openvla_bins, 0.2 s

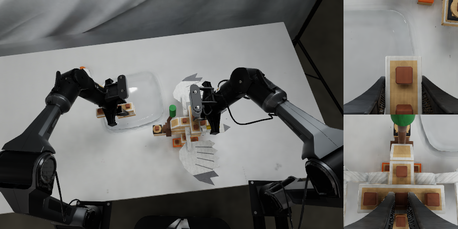R 79 6 719, -46 39 80, -9 -91 40, 13. L -164 -20 789, 43 31 85, 17 90 -41, 31. Camera 840, -6 -40 -92

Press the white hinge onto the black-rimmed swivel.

128 128 128 128 128 128 0 147 132 119 128 130 133 0
